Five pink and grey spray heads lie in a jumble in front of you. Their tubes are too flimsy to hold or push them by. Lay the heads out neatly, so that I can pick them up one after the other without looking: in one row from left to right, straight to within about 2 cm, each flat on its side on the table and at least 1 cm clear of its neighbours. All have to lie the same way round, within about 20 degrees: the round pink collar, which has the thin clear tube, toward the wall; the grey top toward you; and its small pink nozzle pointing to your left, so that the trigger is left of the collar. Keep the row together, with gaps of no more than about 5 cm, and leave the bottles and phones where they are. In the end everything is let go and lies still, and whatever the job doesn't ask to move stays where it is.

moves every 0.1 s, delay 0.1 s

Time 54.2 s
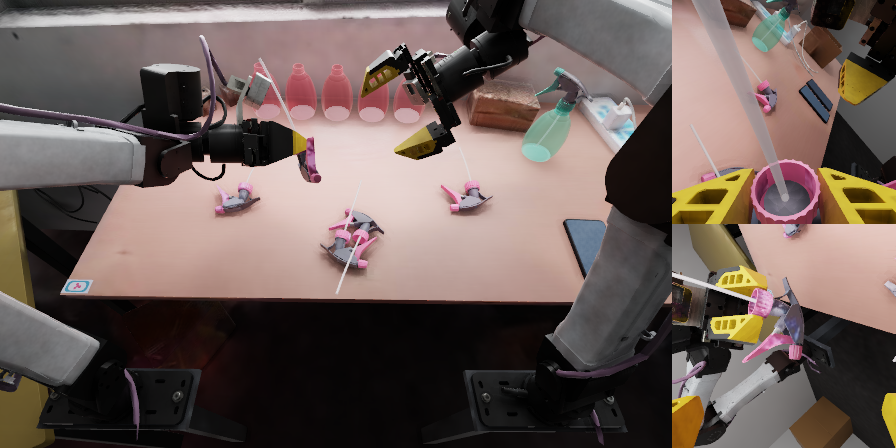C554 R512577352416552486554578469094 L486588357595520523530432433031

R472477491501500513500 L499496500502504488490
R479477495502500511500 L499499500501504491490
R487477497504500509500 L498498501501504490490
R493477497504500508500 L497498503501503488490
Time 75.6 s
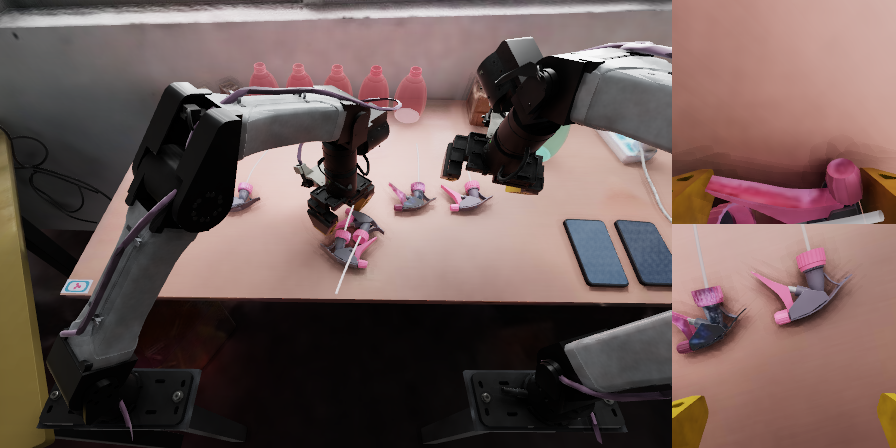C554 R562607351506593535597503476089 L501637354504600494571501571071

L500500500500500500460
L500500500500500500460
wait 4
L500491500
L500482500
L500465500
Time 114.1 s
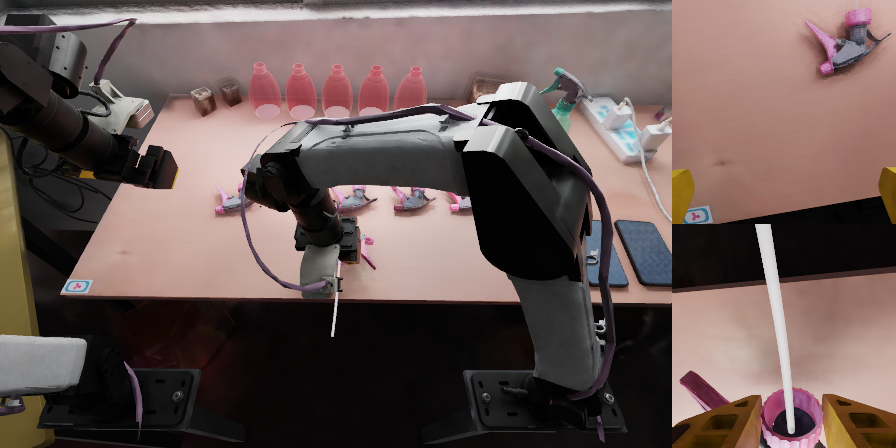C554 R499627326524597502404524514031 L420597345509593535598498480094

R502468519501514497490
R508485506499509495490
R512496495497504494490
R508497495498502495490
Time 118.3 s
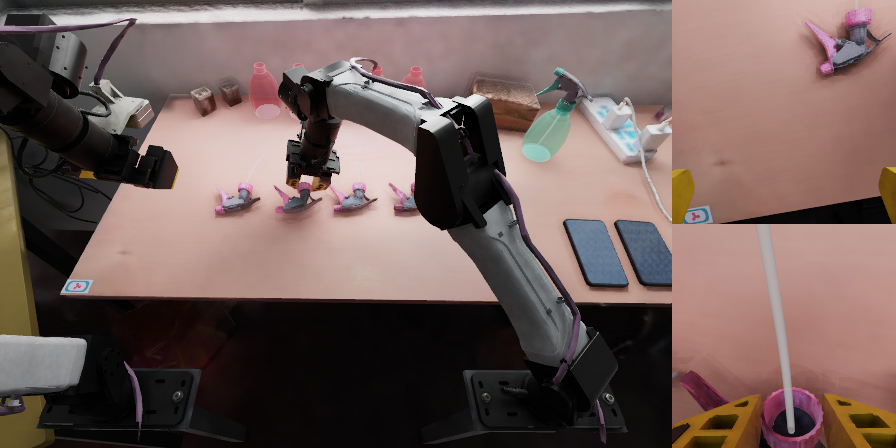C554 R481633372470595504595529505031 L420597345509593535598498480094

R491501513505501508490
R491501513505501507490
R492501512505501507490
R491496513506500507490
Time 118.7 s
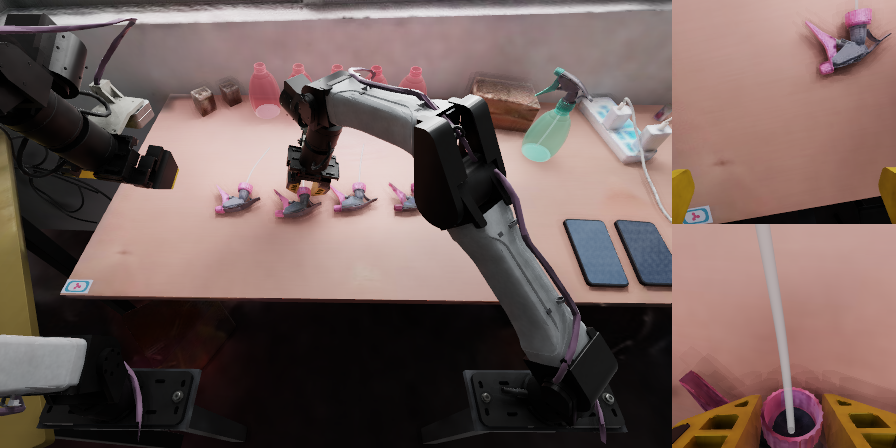C554 R481636372470595504595530505031 L420597345509593535598498480094

R492498513506500507490
R493499513506500506490
R494498514506501505490
R494498514507501504490
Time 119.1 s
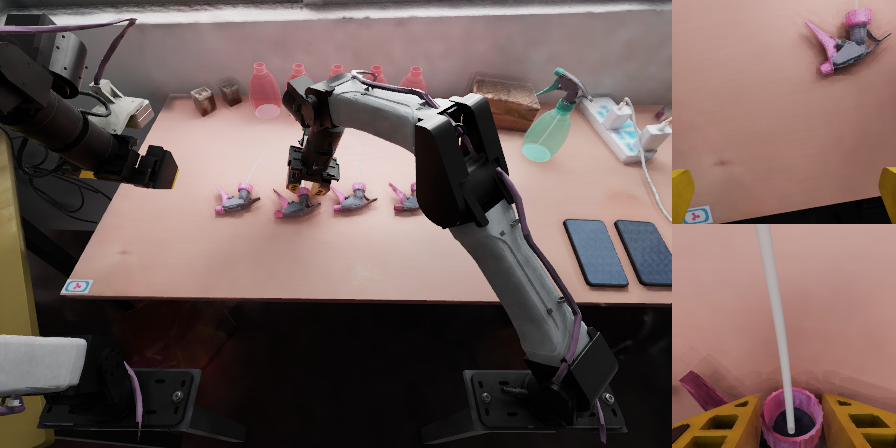C554 R481637372467594502594533504031 L420597345509593535598498480094

R494497514507501504490
R494497514507501504490
R494497514507500504490
R494497514507500504490
R494498514507500503490
R494498514507500503490
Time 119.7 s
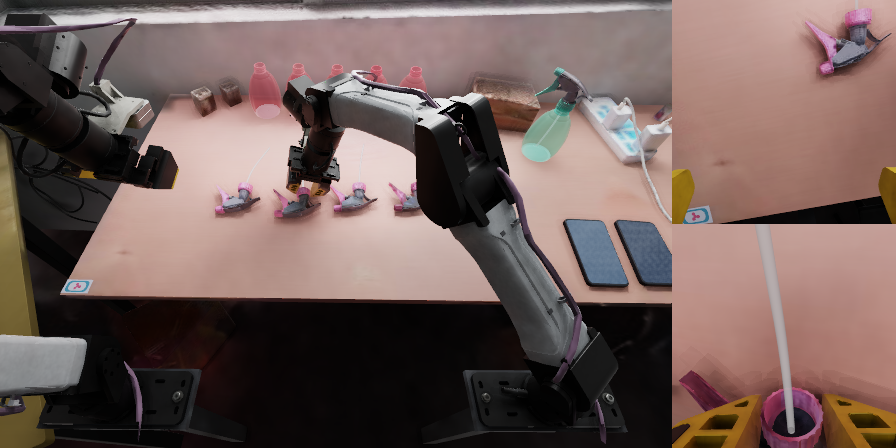C554 R481637372467594503594533504031 L420597345509593535598498480094

R494482517507501504490
R495468519508501504490
R494468518507501504490
R495476512505500504490
R499492505
R501500502
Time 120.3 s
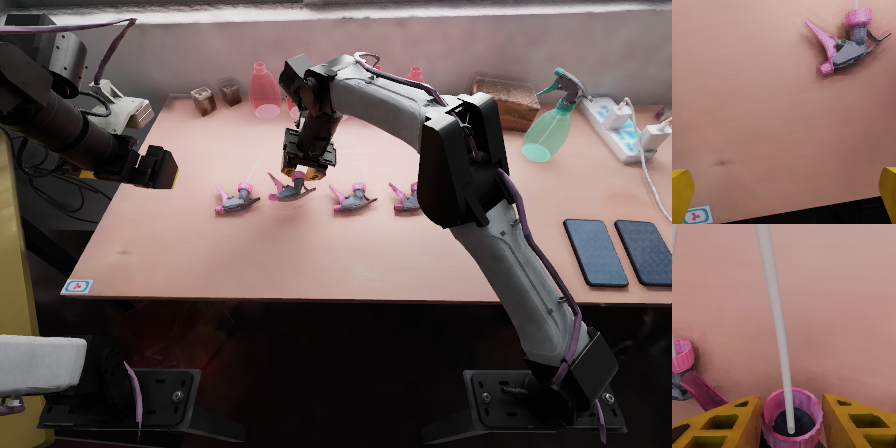C554 R479629376464593509593535506031 L420597345509593535598498480094

R500500503
R499499503
R499499503
R499499502
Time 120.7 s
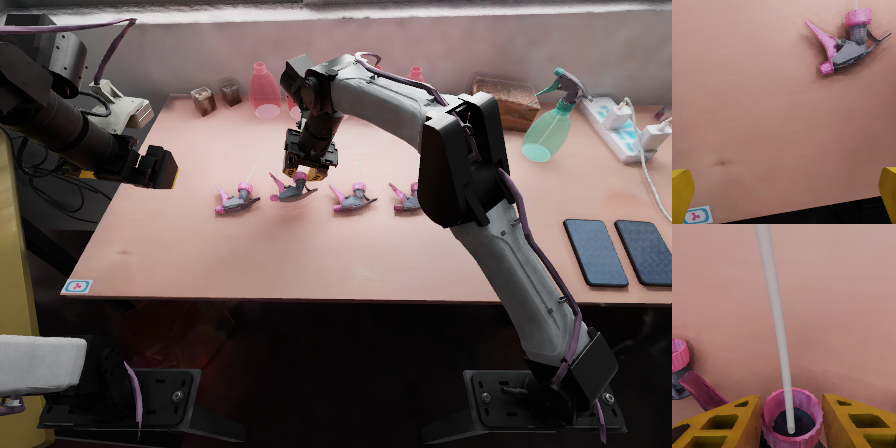C554 R479629376464593509593535505031 L420597345509593535598498480094

R498499502
R497499501
R497500501
R498499501
R497498501
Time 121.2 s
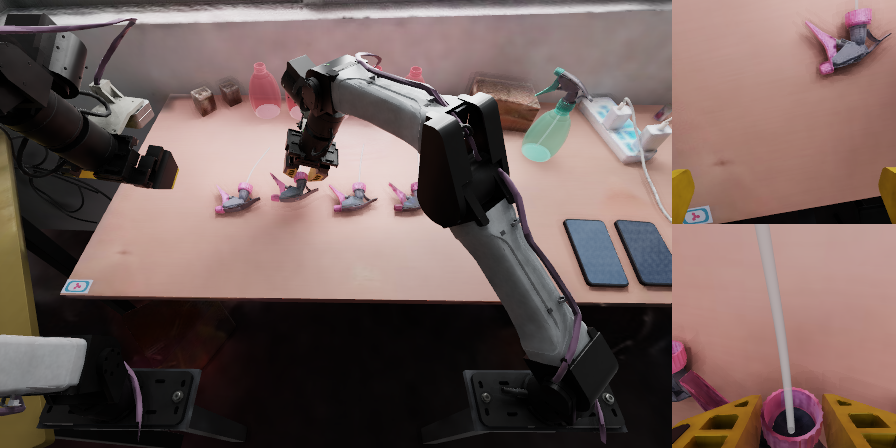C554 R480630376465593509593535506031 L420597345509593535598498480094

R497497501
R498497501
hold
hold
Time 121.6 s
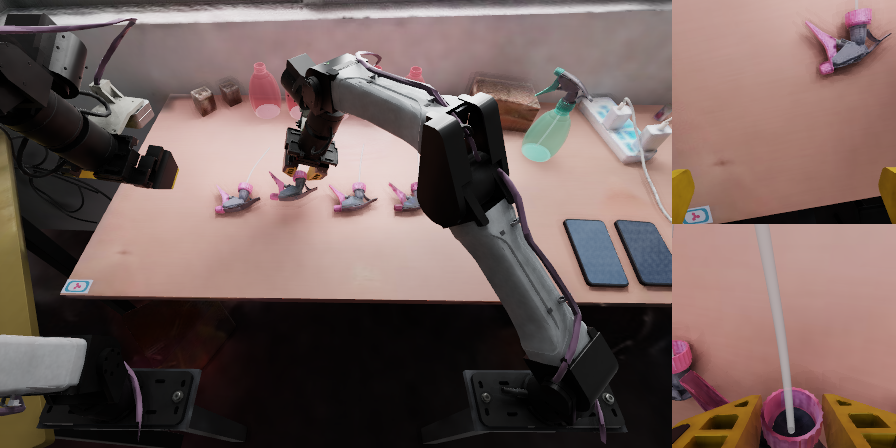C554 R479629377464593509593536506031 L420597345509593535598498480094

hold
R500505500
R500510500
R500513499
R502514498
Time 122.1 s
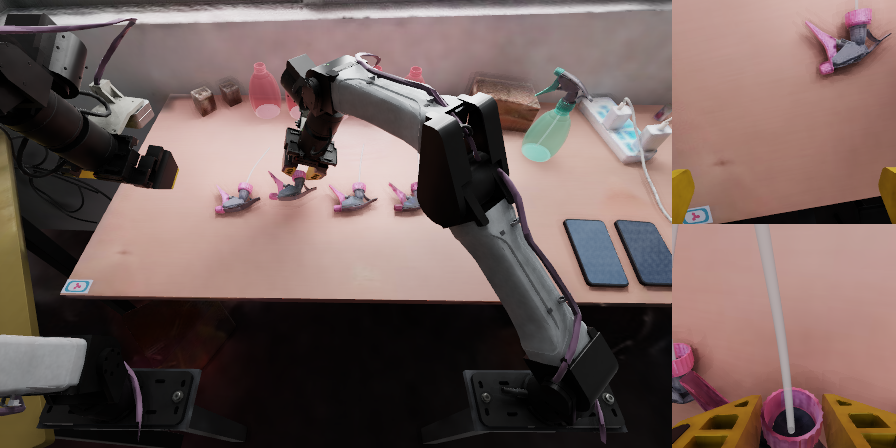C554 R479630377463592510593536506031 L420597345509593535598498480094

R501512498
R501511499
R501510499
R501508499
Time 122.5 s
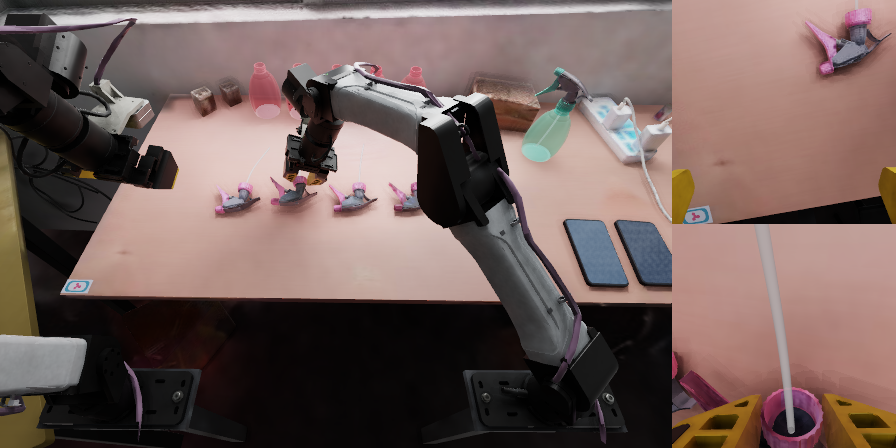C554 R479633377463593510593536506031 L420597345509593535598498480094

R501506498
R501503498
R502503498
R502503497
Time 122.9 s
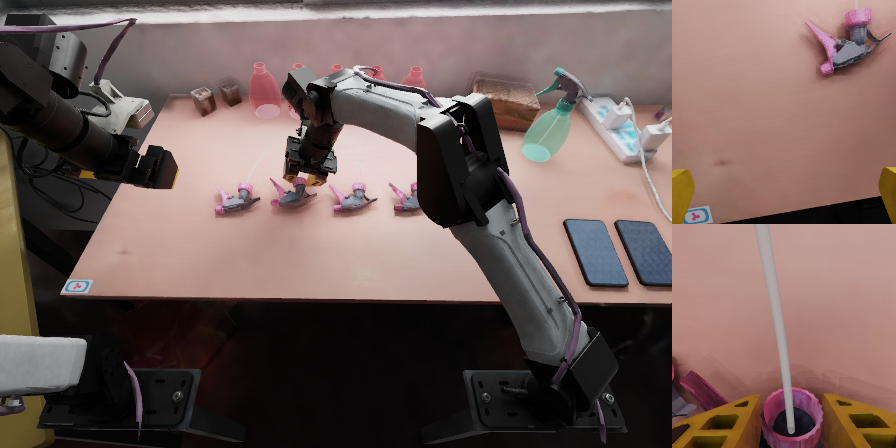C554 R479635377463592510593537506031 L420597345509593535598498480094

R502503497
R502502497
hold
R501498499
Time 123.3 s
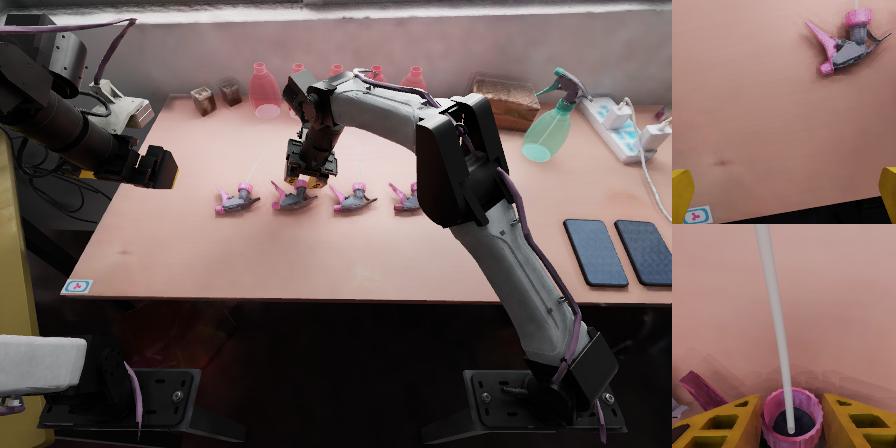C554 R479636377463593509593536506031 L420597345509593535598498480094

R500496500
R501496501
R501497500
R501497501
R500497500
R500497500
R501497500
R501497501
R501497501
R500497500
R500497500
R500497500
R500497500
R500497500
R500497500
R500497501
R499497501
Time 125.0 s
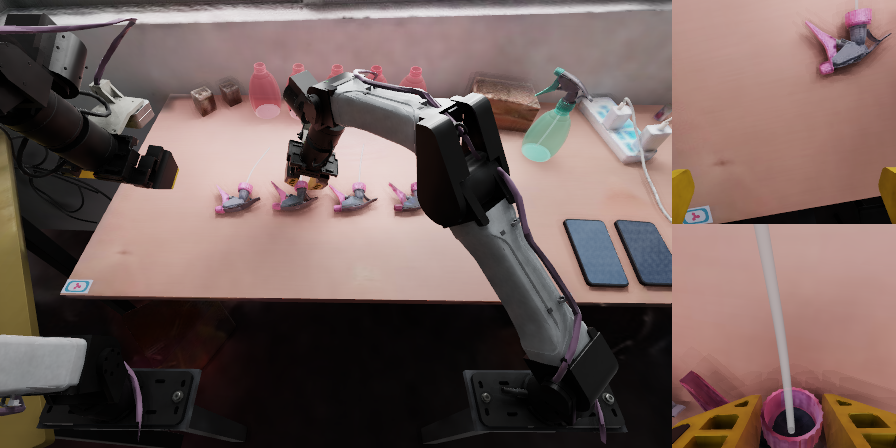C554 R479636376464593508593536506031 L420597345509593535598498480094

R499497501
R499497501
R499497501501500500514
R499498501500500500512
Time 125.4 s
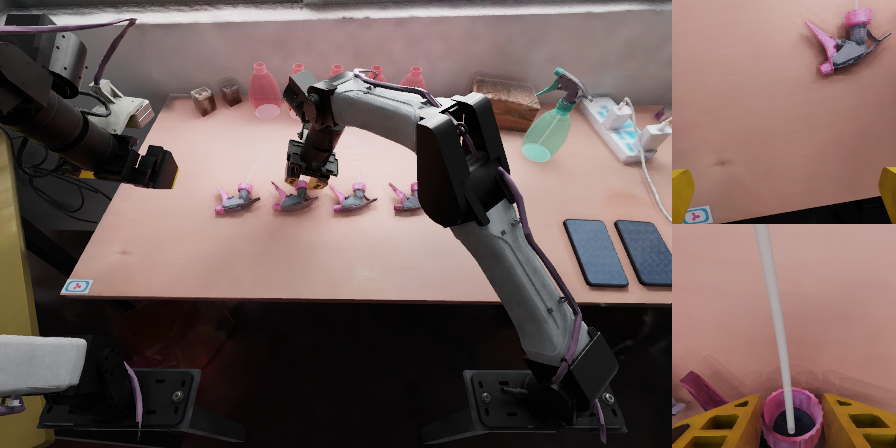C554 R479636376464593509593536506031 L420597345509593535598498480094

R499500501500500500511
hold
R499503501
R500503500
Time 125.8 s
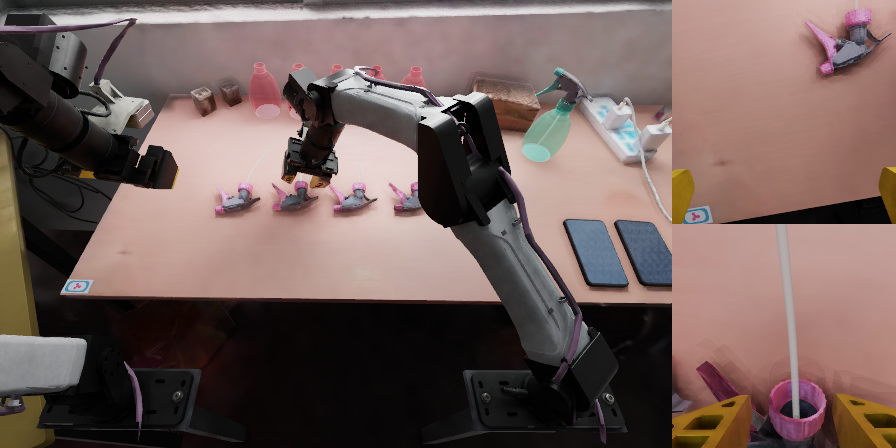C554 R479635377463593509593536506042 L420597345509593535598498480094

R501497500
R503492499
R504482499
R505474498
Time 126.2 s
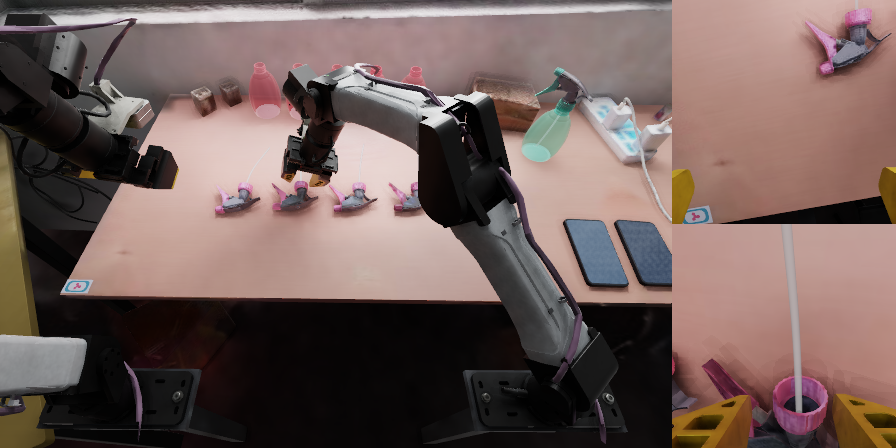C554 R479633377463593509593536506042 L420597345509593535598498480094

R517460494503499496500
R530450490506499493500
R540453487508499490500
R544462487509499489500
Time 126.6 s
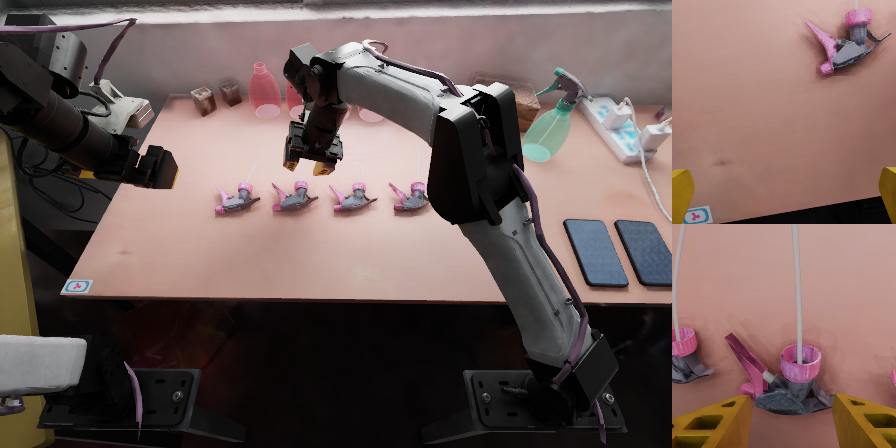C554 R483621375466593512594534508042 L420597345509593535598498480094

R545476488509498487500
R534494492506499489500
R533497494507499489500
R535494494508498489500
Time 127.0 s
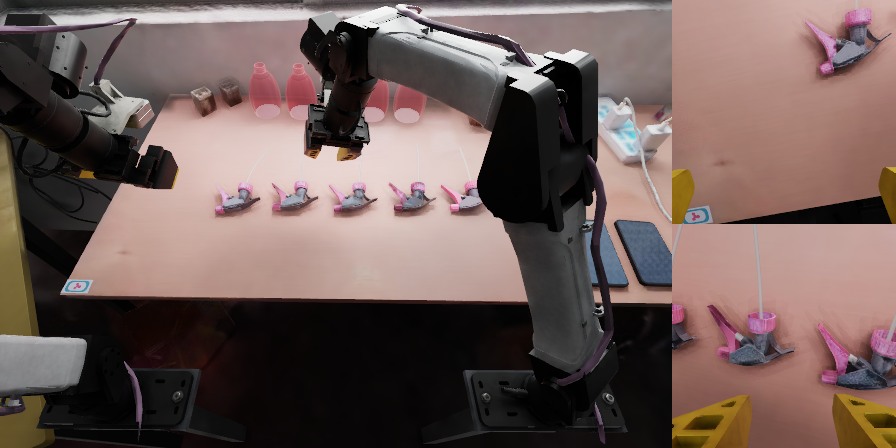C554 R495610370474595520596524512042 L420597345509593535598498480094

R538489492509498489500
R530485497510499492500
R526486499510499493540
R523493500508499493540
